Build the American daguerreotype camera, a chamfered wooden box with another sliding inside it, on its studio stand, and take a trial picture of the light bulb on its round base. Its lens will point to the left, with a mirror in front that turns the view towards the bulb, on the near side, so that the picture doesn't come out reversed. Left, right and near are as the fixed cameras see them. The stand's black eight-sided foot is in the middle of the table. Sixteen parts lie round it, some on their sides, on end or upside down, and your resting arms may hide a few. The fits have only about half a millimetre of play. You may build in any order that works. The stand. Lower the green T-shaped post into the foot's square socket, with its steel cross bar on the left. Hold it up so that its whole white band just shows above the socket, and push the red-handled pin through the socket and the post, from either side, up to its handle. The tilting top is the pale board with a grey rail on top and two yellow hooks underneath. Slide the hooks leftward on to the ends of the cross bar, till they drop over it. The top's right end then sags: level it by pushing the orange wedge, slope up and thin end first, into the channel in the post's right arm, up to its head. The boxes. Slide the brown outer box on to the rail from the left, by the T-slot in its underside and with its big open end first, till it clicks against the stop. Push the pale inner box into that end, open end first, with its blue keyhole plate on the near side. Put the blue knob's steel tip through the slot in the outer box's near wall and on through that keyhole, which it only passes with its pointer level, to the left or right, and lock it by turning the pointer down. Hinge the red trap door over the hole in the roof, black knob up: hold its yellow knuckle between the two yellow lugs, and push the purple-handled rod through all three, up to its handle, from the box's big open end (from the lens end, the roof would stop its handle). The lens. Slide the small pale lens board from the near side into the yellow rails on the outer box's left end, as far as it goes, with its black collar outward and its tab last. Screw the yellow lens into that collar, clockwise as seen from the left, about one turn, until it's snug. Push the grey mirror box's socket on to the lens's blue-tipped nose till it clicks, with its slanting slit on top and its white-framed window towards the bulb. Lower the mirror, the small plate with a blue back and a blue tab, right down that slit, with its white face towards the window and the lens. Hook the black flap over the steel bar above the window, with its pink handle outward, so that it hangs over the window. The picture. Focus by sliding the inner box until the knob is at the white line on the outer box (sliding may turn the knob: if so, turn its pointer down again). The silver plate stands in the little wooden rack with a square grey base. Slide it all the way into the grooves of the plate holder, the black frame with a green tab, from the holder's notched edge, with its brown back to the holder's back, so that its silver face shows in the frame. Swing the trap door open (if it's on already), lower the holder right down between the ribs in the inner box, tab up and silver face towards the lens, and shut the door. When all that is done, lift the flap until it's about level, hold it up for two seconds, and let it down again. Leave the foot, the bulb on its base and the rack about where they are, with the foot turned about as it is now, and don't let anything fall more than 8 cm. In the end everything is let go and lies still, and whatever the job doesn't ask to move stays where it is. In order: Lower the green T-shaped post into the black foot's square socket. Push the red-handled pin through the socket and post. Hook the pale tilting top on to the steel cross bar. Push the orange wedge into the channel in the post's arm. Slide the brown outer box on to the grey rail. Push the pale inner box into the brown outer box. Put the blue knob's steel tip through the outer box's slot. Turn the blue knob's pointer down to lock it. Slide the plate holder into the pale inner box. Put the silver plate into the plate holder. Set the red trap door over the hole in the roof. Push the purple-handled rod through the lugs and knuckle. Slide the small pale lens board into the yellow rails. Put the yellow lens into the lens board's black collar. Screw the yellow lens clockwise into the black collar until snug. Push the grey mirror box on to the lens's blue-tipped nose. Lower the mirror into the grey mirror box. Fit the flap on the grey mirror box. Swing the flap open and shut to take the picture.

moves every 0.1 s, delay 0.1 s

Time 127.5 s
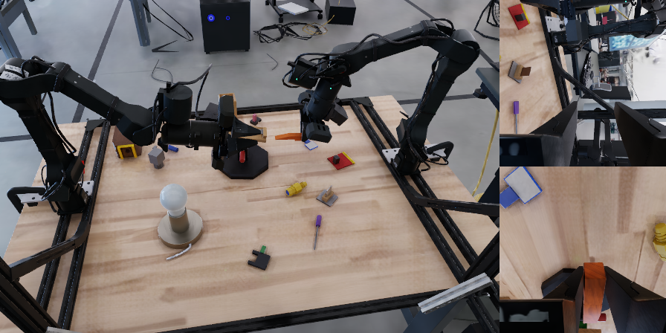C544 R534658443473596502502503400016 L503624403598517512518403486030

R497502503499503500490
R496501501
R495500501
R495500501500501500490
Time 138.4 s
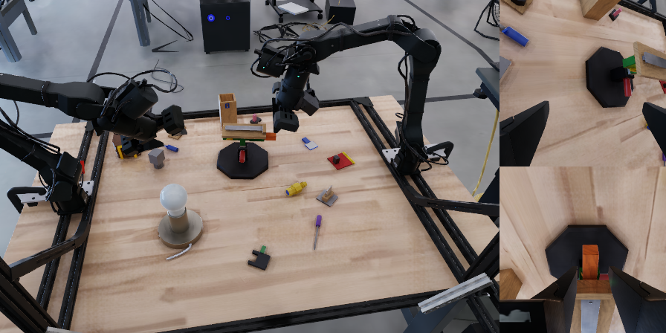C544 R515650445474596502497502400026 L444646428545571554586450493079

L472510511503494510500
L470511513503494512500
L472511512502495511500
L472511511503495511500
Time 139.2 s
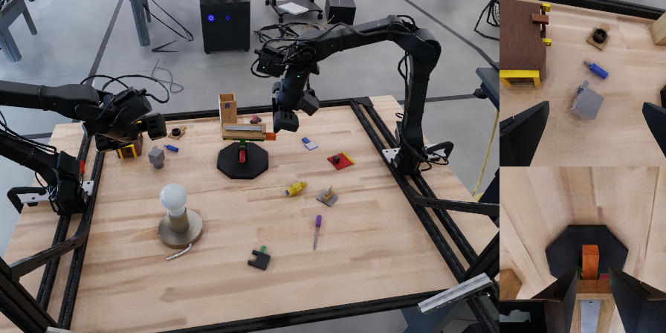C544 R515650445474596502497502400026 L423653437516575564597475505079

L472510511503495511500
L476509509502496509500
L480508508502496507500
L483506507502496506500
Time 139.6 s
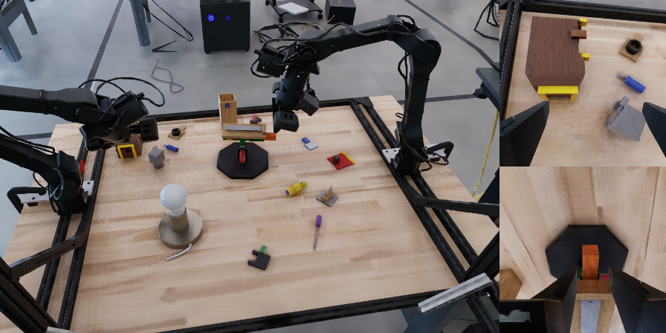C544 R515650445474596502497502400026 L411657442500574567599490512079

L486504506502497506500
L488504504501498505500
L491504503500499504500
L493503503500499503500
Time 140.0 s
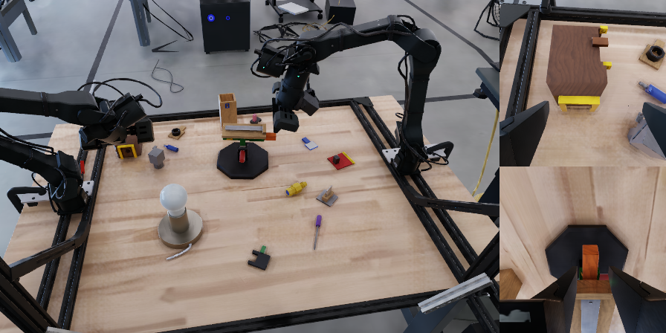C544 R515650445474596502497502400026 L407658444493572569599495515079

L494502502501499502500
L494502502501499502500
L495502502
L496501502500499502500
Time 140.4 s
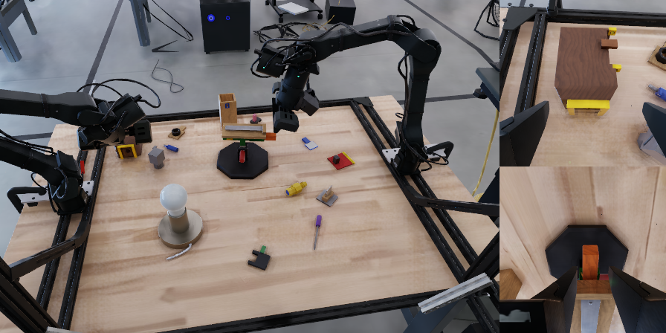C544 R515650445474596502497502400026 L405659445491572569599498516079

L495502501
L497501501
hold
hold
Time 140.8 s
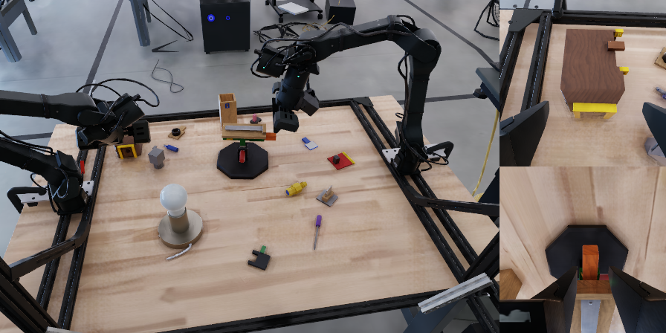C544 R515650445474596502497502400026 L403659445489571569599499517079

hold
hold
L499503502
L499506506501500501500
L498512512
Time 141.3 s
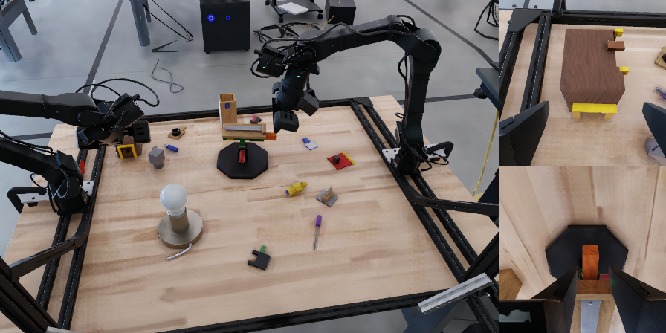C544 R515650445474596502497502400026 L403660446489571569599499517079

L498517516
L497518517
L497516515
L497512511
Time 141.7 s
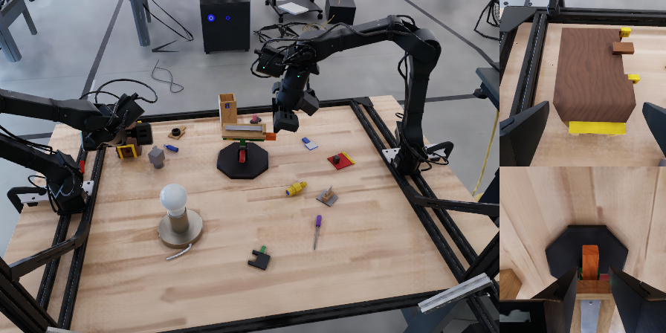C544 R515650445474596502497502400026 L403667453488571569599500517079

L498509509
L499508508
L498508507
L499506505
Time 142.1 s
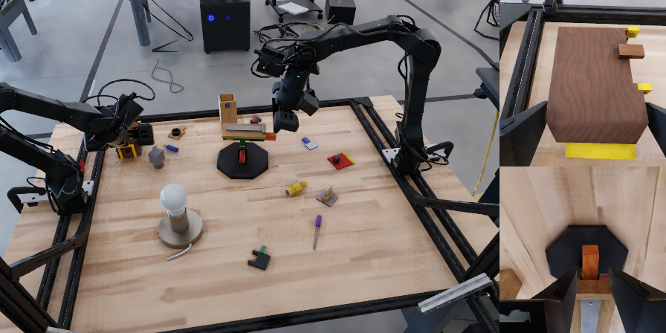C544 R515650445474596502497502400026 L402670456488571569599500517079

L499504503
L499504502
L499504503
L499504504
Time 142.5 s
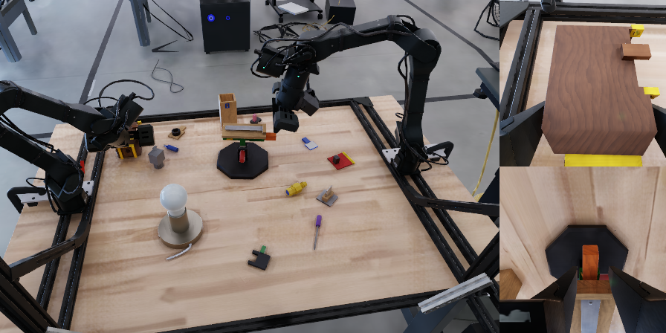C544 R515650445474596502497502400026 L402671457488571569599500517079

L499504503501501500500
L499503501
L500502501500500500460
L500502501499499500460
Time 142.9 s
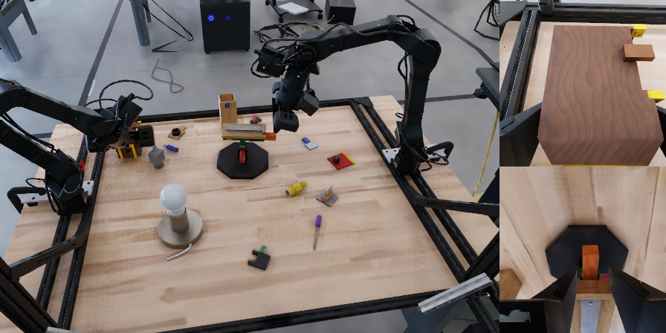C544 R515650445474596502497502400026 L402672458489570570599500516075

L500500501500500500460
L500501500500500500460
L499501499500500500460
hold
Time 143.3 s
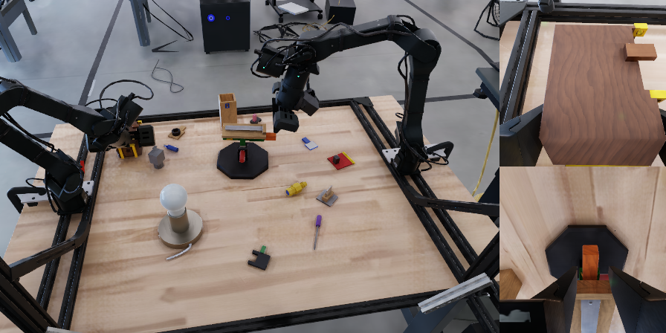C544 R515650445474596502497502400026 L402672458489570570599500516072

hold
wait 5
R501498499500497500500 L499496500
R502496499501494501500 L499492500
R502494500502491502500 L501486500
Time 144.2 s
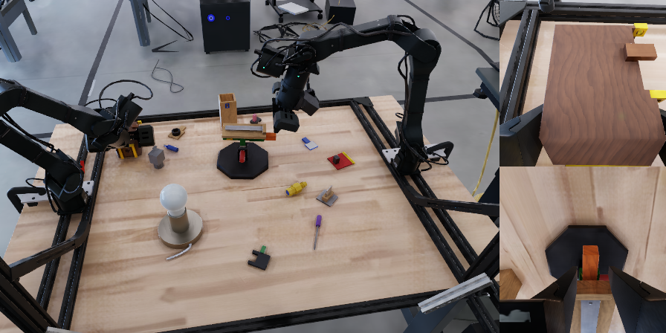C544 R515650445473596502501502400026 L401672458489572569599500516072

R501493499501489503500 L503483500500501499490
R501493499501489502500 L503482500499501498490
R501494499502491502500 L502485501
R500495500502491502500 L505487499499502496490
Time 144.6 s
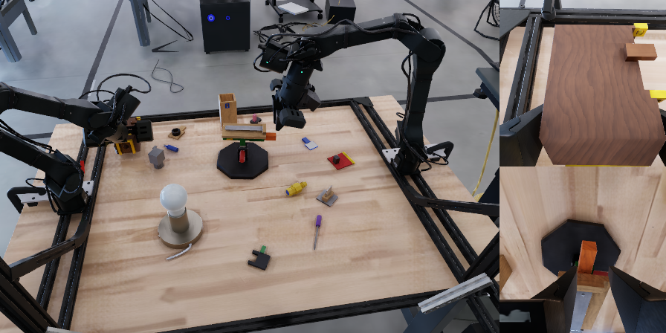C544 R515647445470595499515504401026 L402666457490573568599499515072

R500495500502491503500 L508486498498503494490
R499494500502490503500 L510485497496504493490
R500495499502491503500 L508487497496504494490
R499495500502491503540 L510487497497504493490
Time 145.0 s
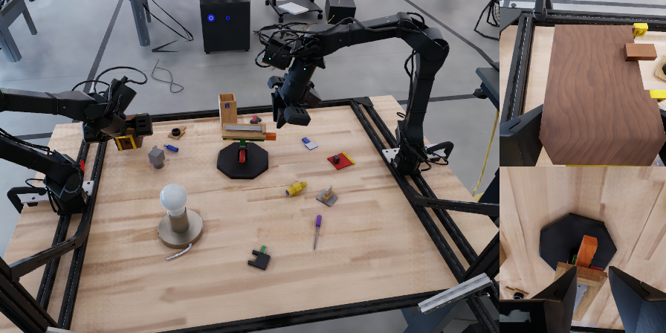C544 R515645444467594497527507404026 L405662456499577564599492511072

R499496500503490503540 L511487496497505493490
R499495500503489503540 L511487496496505492490
R499495500502491502522 L510489497496504493490
R498495499502491503510 L510489496496504493490
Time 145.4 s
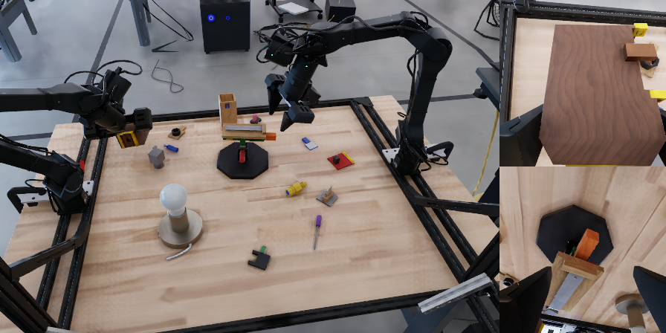C544 R515644445464593496538511408074 L408659454509580559598484507072

R498495500503490503500 L511487496496505492490
R498495500503490503500 L511487495495505491490
R498495500503492503500 L510489496497504493490
R498496500503491503500 L510490496497504493490
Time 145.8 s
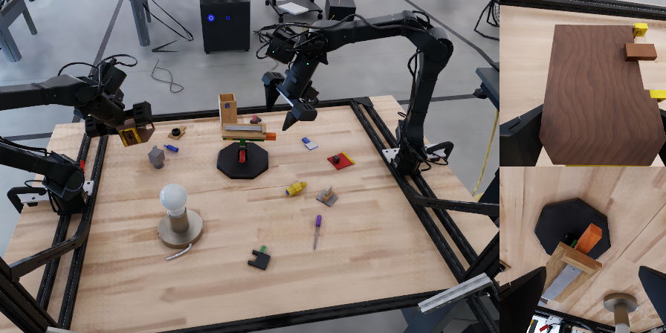C544 R514642444461592494551516415079 L412655451522583551596473502072

R498495500503490504500 L510489496496505492490
R498495500503489504500 L512488495495505491490
R498496500503492503500 L509490497497504493490
R498497499503492503500 L510491497497504493490
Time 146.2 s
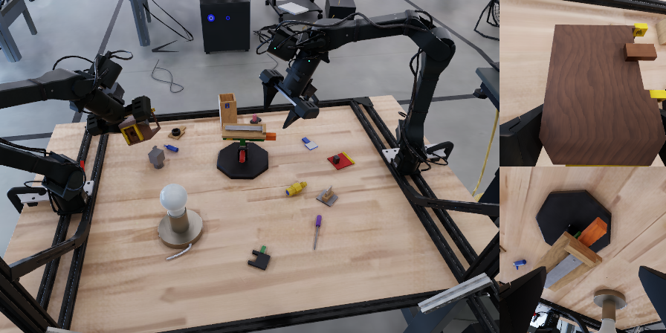C544 R513641444458590491561521423079 L416652449534583544593463499072

R497496500503490503500 L511490496495505492490
R497496500504489504500 L512489494495506491490
R497496499503492503500 L509491496497504493490
R498497500503492503500 L509491497497504493490
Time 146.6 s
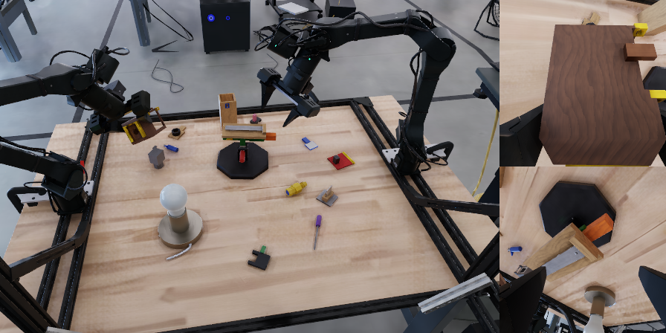C544 R512640444455589490569527433079 L420649447545582536588453497072

R497496500504490504500 L511490495496505492490
R497497500505488504500 L513488494495505491490
R497497500503492503500 L509492496497504494490
R497497500503493503500 L508492497496504493490
